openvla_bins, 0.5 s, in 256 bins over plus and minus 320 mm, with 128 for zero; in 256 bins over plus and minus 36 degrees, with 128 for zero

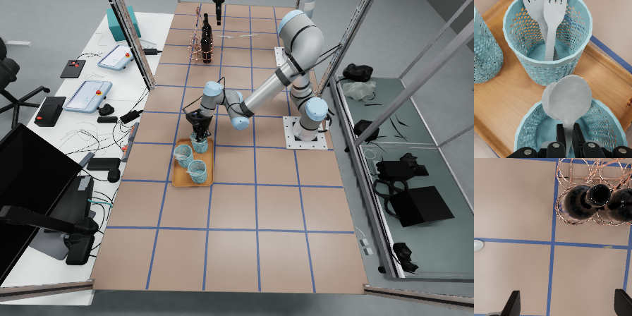R -116 -869 1282, -7 45 89, -5 -89 45, 88. L -213 -104 1109, -34 69 64, -69 -64 33, 12. Camera 1026, 4 -49 -87

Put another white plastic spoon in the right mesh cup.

128 128 128 128 128 128 255 128 128 128 128 128 128 8
